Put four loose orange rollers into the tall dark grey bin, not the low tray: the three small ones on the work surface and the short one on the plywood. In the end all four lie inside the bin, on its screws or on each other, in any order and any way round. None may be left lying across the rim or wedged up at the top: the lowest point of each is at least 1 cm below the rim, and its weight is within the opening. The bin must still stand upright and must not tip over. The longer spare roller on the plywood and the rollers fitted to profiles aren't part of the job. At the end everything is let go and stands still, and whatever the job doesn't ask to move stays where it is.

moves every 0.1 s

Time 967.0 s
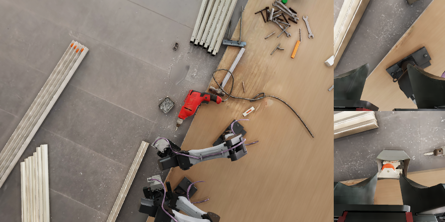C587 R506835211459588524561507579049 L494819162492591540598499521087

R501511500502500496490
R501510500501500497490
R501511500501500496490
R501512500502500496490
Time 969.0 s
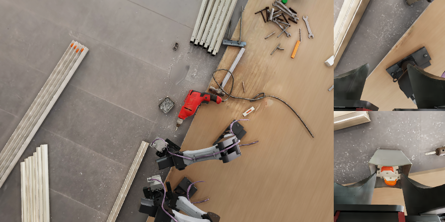C587 R507844212467591527561499579056 L494819162492591540598499521087

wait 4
R498486499498500504500
R497472498497500508500
R496459498496500512500
R495447498494500516500
R501444497495500514500
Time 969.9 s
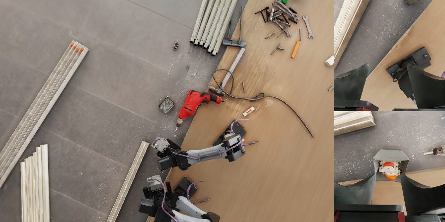C587 R506835212460588525561505579056 L494819162492591540598499521087

R508448496497500509500
R518455493499500503500
R523460491500500500500
R523468492500501500500
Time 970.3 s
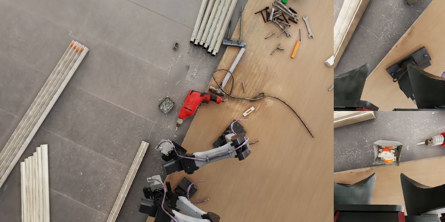C587 R514825209463590524560503580056 L494819162492591540598499521087

R518475494499502503500
R513481497499502504500
R511487498499502503530
R510491499500502502531
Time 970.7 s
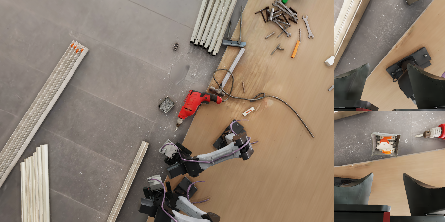C587 R519822207465590524560502580077 L494819162492591540598499521087

R509494500500502501517
R507494501
R507496501501501501500
R508498501501501500500
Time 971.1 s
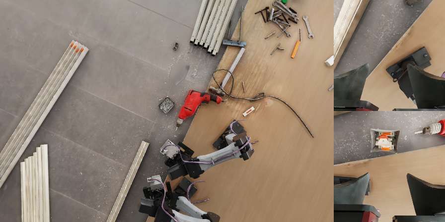C587 R521822206467591525560500580086 L494819162492591540598499521087

R507499502
R506500503
R506501503501501500500
R506501504
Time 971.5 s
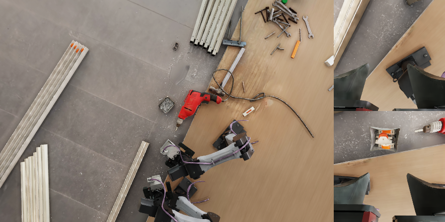C587 R521822205467591525561500580086 L494819162492591540598499521087

R506501504
R506501505
R505501505
R505501505
R505501505
R505500504
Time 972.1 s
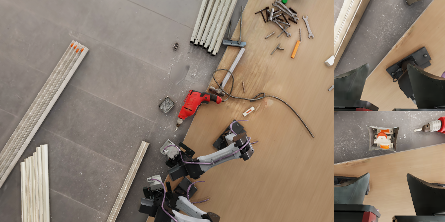C587 R522823206468591526561499579086 L494819162492591540598499521087

R503498503
R501497502
R501498501
hold
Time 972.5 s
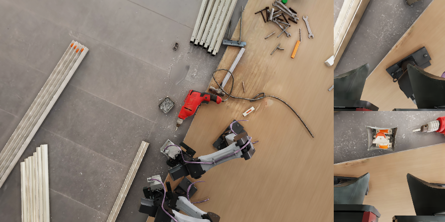C587 R523822206467591526561499579086 L494819162492591540598499521087

hold
hold
hold
hold
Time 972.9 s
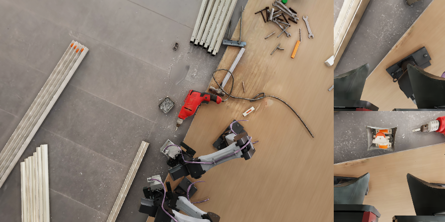C587 R523822206468591526561499579086 L494819162492591540598499521087

hold
hold
hold
hold
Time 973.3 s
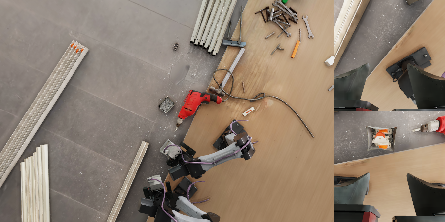C587 R523822206468591526561499579086 L494819162492591540598499521087

hold
hold
hold
hold
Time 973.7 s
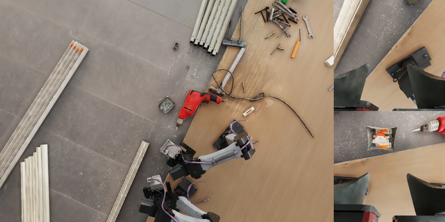C587 R523822206468591526561499579086 L494819162492591540598499521087

done
